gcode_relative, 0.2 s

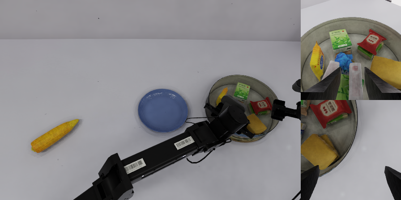R 334 -438 153, 25 -8 -96, -27 -96 1, 86. L 382 -286 114, 66 -59 -47, -66 -75 2, 36. Camera 16 -1 788, 52 1 -86, 2 -100 0

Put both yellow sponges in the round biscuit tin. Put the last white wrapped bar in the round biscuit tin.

T1 G91 G1 X0.0 Y0.0 Z0.0 A0.0 B0.0 C0.0 S87.6
T2 G91 G1 X-9.2 Y17.7 Z17.7 A3.2 B2.7 C-1.9 S76.9
